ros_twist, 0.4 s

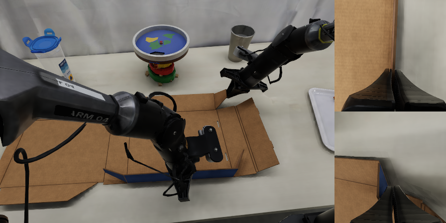R 397 -191 61, 14 45 -88, -4 -89 -46, 0. L 153 -22 58, 3 -26 -97, -100 3 -3, 2. Camera -49 37 548, 63 -4 -78, -9 -100 -2

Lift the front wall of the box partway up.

right_twist: {linear: {x: 0.007, y: -0.063, z: -0.009}, angular: {x: -0.13, y: 0.00, z: -0.01}}
right_gripper: {position: 0.016}
left_twist: {linear: {x: 0.000, y: 0.000, z: 0.000}, angular: {x: 0.00, y: 0.00, z: 0.00}}
left_gripper: {position: 0.000}
